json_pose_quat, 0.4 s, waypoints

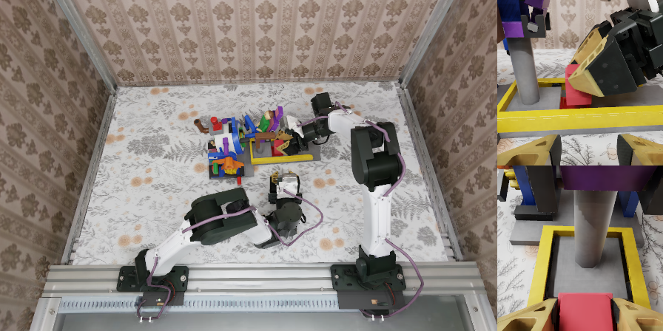R 420 -77 61, -5 87 -50, 100 7 3, 31. L 299 -83 65, 100 -1 -4, -1 -100 2, 35. Camera -158 1 948, 49 3 -87, 0 -100 -3
{"right": {"position": [0.420, -0.077, 0.061], "rotation": [0.358, -0.583, -0.640, -0.352], "gripper": 0.031}, "left": {"position": [0.299, -0.083, 0.065], "rotation": [0.011, 0.721, 0.003, 0.693], "gripper": 0.035}}

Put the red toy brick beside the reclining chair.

{"right": {"position": [0.424, -0.074, 0.052], "rotation": [0.360, -0.583, -0.636, -0.355], "gripper": 0.000}, "left": {"gripper": 0.034}}
